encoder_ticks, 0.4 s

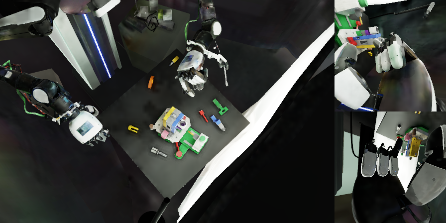R joints -5 -11 29 -39 -28 -4, 333 -268 177, 8 69 -72, -98 20 8, 54, tips 35 114 71, 39 35 78, 22 74 5, 36 74 -9, 47 74 -25. L joints 32 -57 71 47 -58 66, 496 78 184, 26 -52 -81, 12 -82 56, 40, tips 44 -104 76, 42 -37 79, 28 -73 16, 41 -70 3, 56 -67 -11. Camera 691 -271 1244, -19 19 -96, 70 71 0
1991,1924,2382,1600,1727,1998,54,35,114,71,39,35,78,22,74,5,36,74,-9,47,74,-25,2412,1403,2854,2580,1386,2796,40,44,-104,76,42,-37,79,28,-73,16,41,-70,3,56,-67,-11

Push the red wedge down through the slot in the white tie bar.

1991,1924,2382,1600,1727,1998,60,35,114,71,39,36,78,22,74,5,36,74,-9,47,74,-25,2483,1320,2932,2715,1398,3031,36,44,-105,76,42,-37,79,28,-73,16,41,-70,3,56,-67,-11
